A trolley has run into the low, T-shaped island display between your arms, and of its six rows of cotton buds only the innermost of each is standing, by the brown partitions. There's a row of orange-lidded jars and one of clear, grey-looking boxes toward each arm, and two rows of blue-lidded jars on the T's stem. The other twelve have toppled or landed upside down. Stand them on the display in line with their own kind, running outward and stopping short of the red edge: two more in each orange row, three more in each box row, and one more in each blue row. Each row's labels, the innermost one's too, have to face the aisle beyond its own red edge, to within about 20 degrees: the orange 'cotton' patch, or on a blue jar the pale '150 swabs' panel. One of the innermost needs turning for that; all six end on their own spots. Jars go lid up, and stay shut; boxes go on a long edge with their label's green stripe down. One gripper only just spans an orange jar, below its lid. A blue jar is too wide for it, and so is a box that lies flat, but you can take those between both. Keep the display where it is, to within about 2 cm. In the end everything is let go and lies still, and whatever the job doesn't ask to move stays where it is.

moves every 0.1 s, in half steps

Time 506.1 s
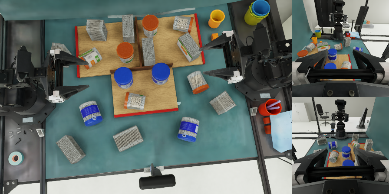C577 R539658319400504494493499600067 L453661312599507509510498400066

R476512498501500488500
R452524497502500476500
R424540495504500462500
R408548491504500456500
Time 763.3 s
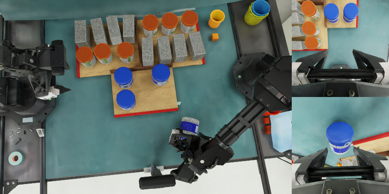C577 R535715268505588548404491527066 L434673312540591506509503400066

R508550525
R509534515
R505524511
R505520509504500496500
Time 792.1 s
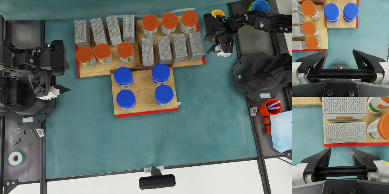C577 R557711356457590501493496600048 L435673312540591506509503400066

R566390506501516508500
R578384508501524514500
R578396508498530516519
R572412507498530516519
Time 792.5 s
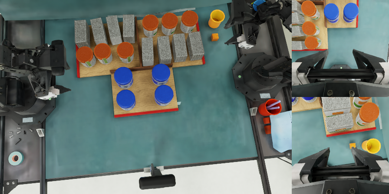C577 R571692358450586508508495600060 L435673312540591506509503400066

R550438505497526514511
R534458503497520512500
R514476501497510508500
R504488502498504504500
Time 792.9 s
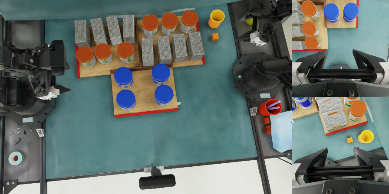C577 R578685358447583514520496598066 L435673312540591506509503400066

R498496502
hold
hold
R498498504
hold
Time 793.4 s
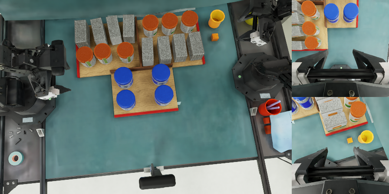C577 R578685358446583514520497598066 L435673312540591506509503400066

hold
hold
hold
hold
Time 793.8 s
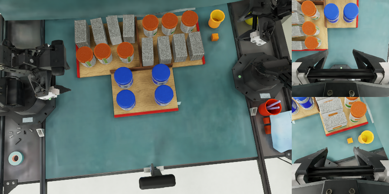C577 R577685359446583513520497598066 L435673312540591506509503400066

hold
hold
hold
hold
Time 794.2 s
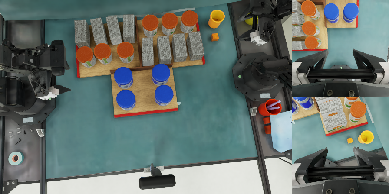C577 R577685359446583513520497598066 L435673312540591506509503400066

hold
hold
hold
hold
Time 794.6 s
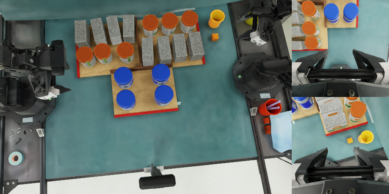C577 R577685359446583513520497598066 L435673312540591506509503400066

hold
hold
hold
hold
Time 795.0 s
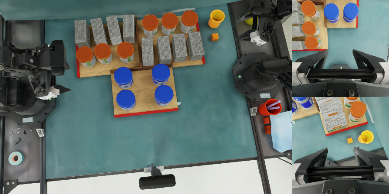C577 R577685359446583513520497598066 L435673312540591506509503400066

done
